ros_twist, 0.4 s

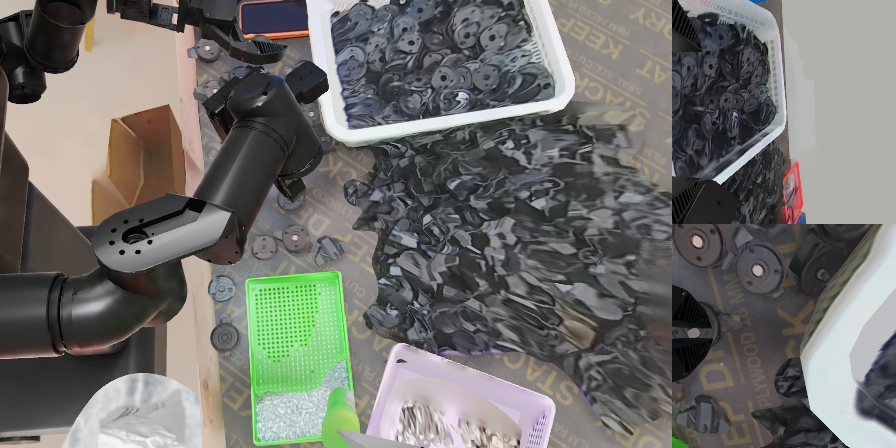R 445 37 37, 22 -18 -96, 61 -74 28, 8. L 475 228 209, 95 -14 -26, -14 -99 0, 94. Camera 482 -417 1071, 3 35 -93, 100 -7 0

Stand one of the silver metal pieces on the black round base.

right_twist: {linear: {x: -0.003, y: 0.000, z: -0.005}, angular: {x: 0.01, y: 0.02, z: -0.01}}
right_gripper: {position: 0.022}
left_twist: {linear: {x: 0.000, y: 0.000, z: 0.000}, angular: {x: 0.00, y: 0.00, z: 0.00}}
left_gripper: {position: 0.094}
